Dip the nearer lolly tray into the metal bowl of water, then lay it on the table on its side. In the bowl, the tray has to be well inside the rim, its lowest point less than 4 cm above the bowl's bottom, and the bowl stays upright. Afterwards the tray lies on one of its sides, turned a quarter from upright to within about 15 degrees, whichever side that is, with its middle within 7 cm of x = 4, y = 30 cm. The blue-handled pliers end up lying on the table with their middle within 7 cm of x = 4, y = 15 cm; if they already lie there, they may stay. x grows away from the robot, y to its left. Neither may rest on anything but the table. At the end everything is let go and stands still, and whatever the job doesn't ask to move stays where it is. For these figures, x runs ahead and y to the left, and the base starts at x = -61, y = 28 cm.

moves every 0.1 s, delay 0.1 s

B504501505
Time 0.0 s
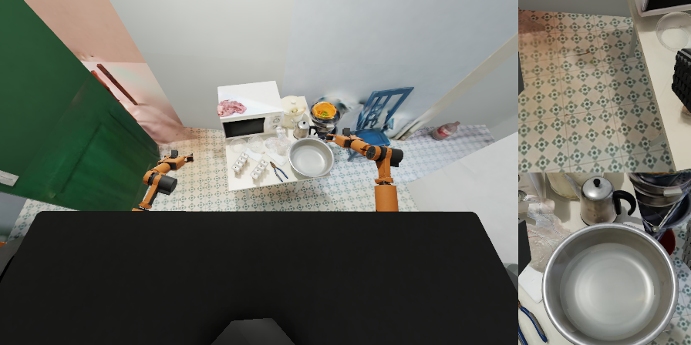C565 R594688395498567574600503500073e599645258 L397705376499570571600503499073e393647239 E500565

R495499501 L499502498 B508502511
R495498501 L499502498 B512504516
R497499500 L499502499 B515505518
R497499500 B516506520
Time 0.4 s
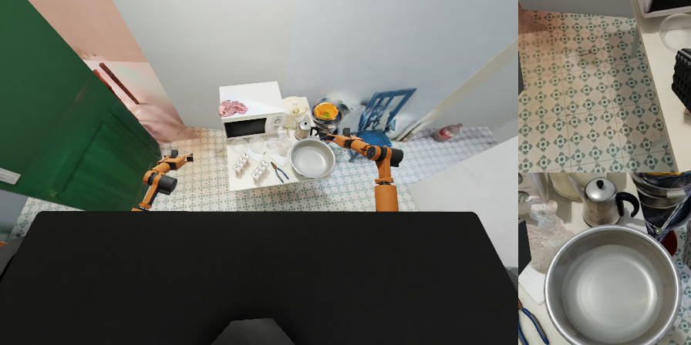C565 R594688395498567574600503500073e600645257 L397705376499570571600503499073e393647239 E500565

R497499500 B516506520
B516506520
B516506520
B517506520
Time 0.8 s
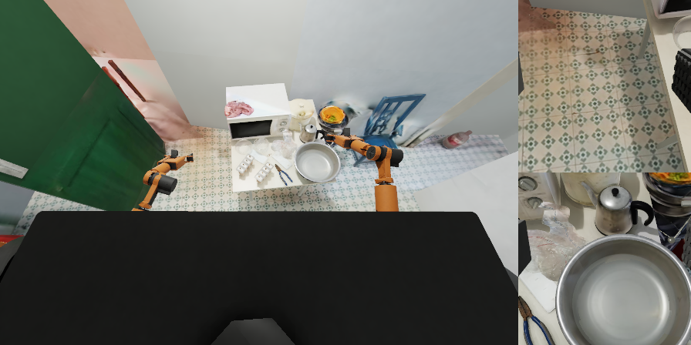C565 R594688395498567574600503500073e600645257 L397705376499570571600503499073e393647239 E500565

B517506520
B517506520
B517505520
B516505521
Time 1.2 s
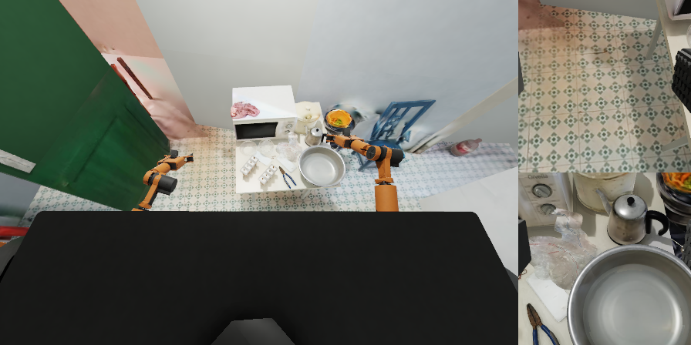C565 R594688395498567574600503500073e600645257 L397705376499570571600503499073e393647239 E500565

B516505521
B516506521
B516506520
B517506520
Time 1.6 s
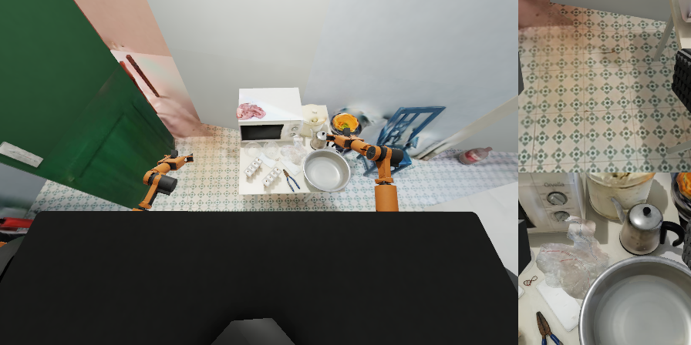C565 R594688395498567574600503500073e600645257 L397705376499570571600503499073e393647239 E500565

B517506520
B517506520
B517506520
B517506520
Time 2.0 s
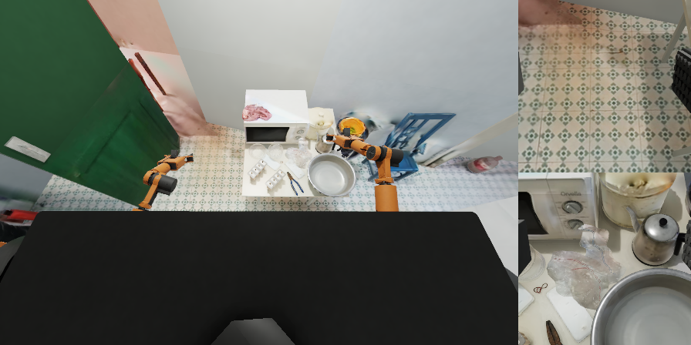C565 R594688395498567574600503500073e600645257 L397705376499570571600503499073e393647239 E500565

B517506520
B516506520
B516506521
B516505521
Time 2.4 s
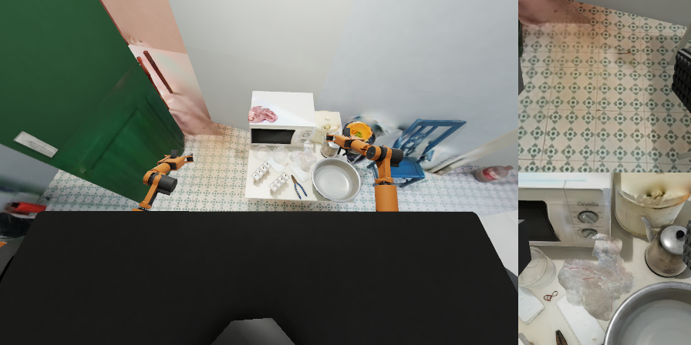C565 R594688395498567574600503500073e600645257 L397705376499570571600503499073e393647239 E500565

B517505521
B517505520
B517506520
B517506520
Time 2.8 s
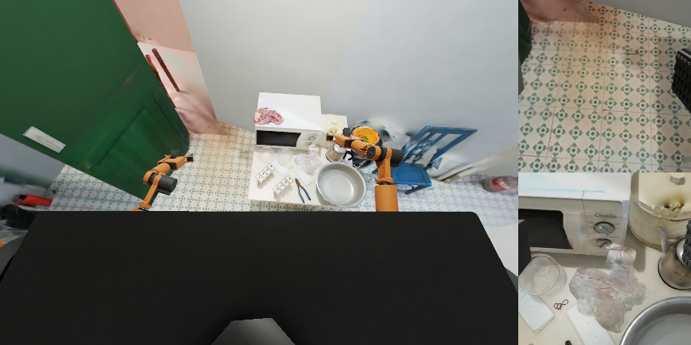C565 R594688395498567574600503500073e600645257 L397705376499570571600503499073e393647239 E500565

B517506520
B517506520
B517506520
B516506520
